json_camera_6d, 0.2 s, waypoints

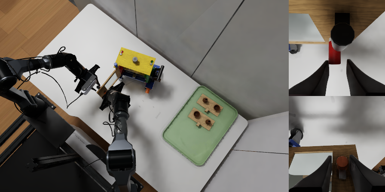R -178 -9 1095, -37 -13 92, -63 76 -15, 29. L -245 -48 1108, 39 49 78, -58 79 -21, 29. Camera 1191, 0 -22 -98
{"right": {"position": [-0.178, -0.009, 1.095], "rotation": [0.682, 0.634, 0.365, -0.628, 0.763, -0.152], "gripper": 0.029}, "left": {"position": [-0.245, -0.048, 1.108], "rotation": [0.719, 0.371, -0.588, -0.576, 0.791, -0.205], "gripper": 0.029}}

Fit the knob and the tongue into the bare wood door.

{"right": {"position": [-0.177, -0.009, 1.087], "rotation": [0.681, 0.628, 0.376, -0.623, 0.767, -0.153], "gripper": 0.030}, "left": {"position": [-0.244, -0.054, 1.101], "rotation": [0.701, 0.387, -0.599, -0.592, 0.785, -0.186], "gripper": 0.030}}
